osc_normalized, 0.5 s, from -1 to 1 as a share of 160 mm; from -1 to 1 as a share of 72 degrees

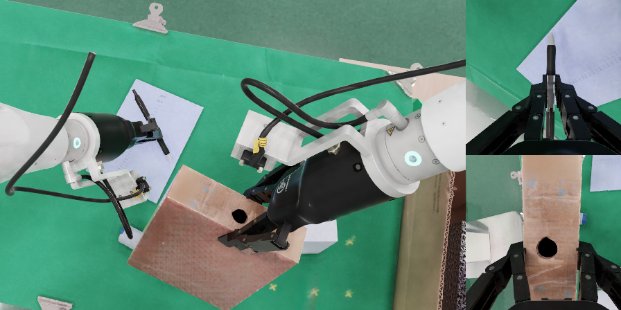R 383 -46 287, -24 56 -79, 93 -11 -36, 47. L 545 134 79, 41 -21 -89, -40 83 -38, 10. Camera 283 -66 895, 29 6 -95, 21 -98 0

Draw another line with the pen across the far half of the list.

[0.109, -0.347, 0.010, 0.041, 0.286, -0.492, 0.99, -0.629, 0.292, -0.185, -0.250, 0.344, 0.561, 1.00]
